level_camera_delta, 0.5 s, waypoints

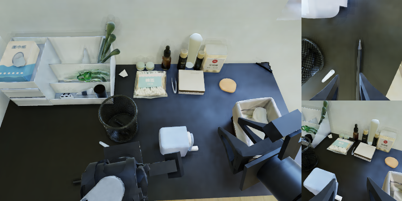R 154 364 152, -38 37 85, 91 0 41, 42. L -43 475 106, -1 95 32, 17 32 -93, 28. Camera 533, 1 86 50, 100 -1 0

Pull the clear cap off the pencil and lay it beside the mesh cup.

R500500500499501500501 L476434514520497509518
